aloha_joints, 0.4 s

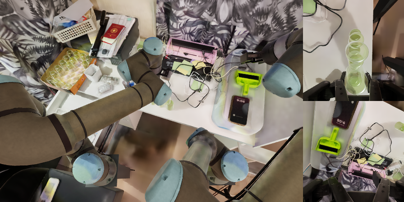R joints 45 -127 110 -96 -71 -42, 374 -368 431, 47 -1 -88, -1 100 -2, 67. L joints 40 -88 110 -113 -90 -120, 409 24 184, 0 0 -100, -94 34 0, 41. Camera -38 26 937, 44 1 -90, -1 -100 -2
[0.692, -1.535, 1.927, -1.974, -1.568, -2.087, 0.47, 0.780, -2.215, 1.924, -1.667, -1.241, -0.728, 0.76]

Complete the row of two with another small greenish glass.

[0.693, -1.527, 1.940, -1.996, -1.568, -2.087, 0.76, 0.780, -2.215, 1.924, -1.667, -1.241, -0.728, 0.76]
